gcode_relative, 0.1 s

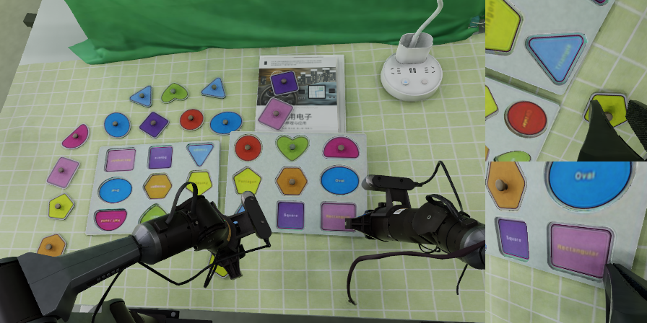R 228 -138 24, 25 40 -88, 9 -92 -39, 1. L 168 122 59, 7 -5 -100, -91 -41 -4, 31. Camera 1 -5 837, 41 13 -90, 6 -99 -12

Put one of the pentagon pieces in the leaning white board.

T1 G91 G1 X0.0 Y0.0 Z0.0 A0.0 B0.0 C0.0 S1.8
T2 G91 G1 X-4.3 Y4.3 Z-6.5 A0.6 B0.6 C-0.1 S31.8
